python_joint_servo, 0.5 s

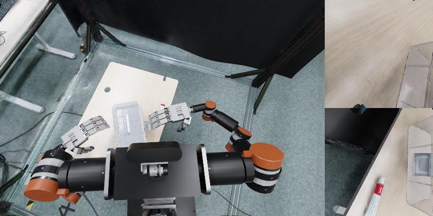R joints 135 -84 23 54 -31 61 -110, 278 -87 113, -12 16 -98, -36 -93 -11, 140, tips -101 -33 150, -163 -200 127, -133 -217 126, -104 -235 124. L joints -64 -88 -156 103 -126 -117 -93, 215 412 103, 18 -17 -97, 88 -40 24, 145, tips -105 36 147, -157 205 127, -127 222 126, -95 235 127. Camera -9 -26 1222, 35 -1 -94, -4 -100 -1
right.servo_j([2.349, -1.461, 0.397, 0.939, -0.538, 1.063, -1.918])
right.gripper.move(0.140)
right.move_thumb(-0.101, -0.033, 0.150)
right.move_index(-0.163, -0.200, 0.127)
right.move_middle(-0.133, -0.217, 0.126)
right.move_ring(-0.104, -0.235, 0.124)
left.servo_j([-1.109, -1.530, -2.727, 1.797, -2.199, -2.044, -1.620])
left.gripper.move(0.145)
left.move_thumb(-0.105, 0.036, 0.147)
left.move_index(-0.157, 0.205, 0.127)
left.move_middle(-0.127, 0.222, 0.126)
left.move_ring(-0.095, 0.235, 0.127)

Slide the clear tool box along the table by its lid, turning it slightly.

right.servo_j([2.348, -1.528, 0.376, 0.902, -0.539, 1.024, -1.935])
right.gripper.move(0.142)
right.move_index(-0.164, -0.200, 0.127)
right.move_middle(-0.134, -0.218, 0.126)
left.servo_j([-1.059, -1.542, -2.655, 1.860, -2.204, -1.955, -1.598])
left.gripper.move(0.144)
left.move_thumb(-0.104, 0.036, 0.147)
left.move_middle(-0.127, 0.221, 0.126)
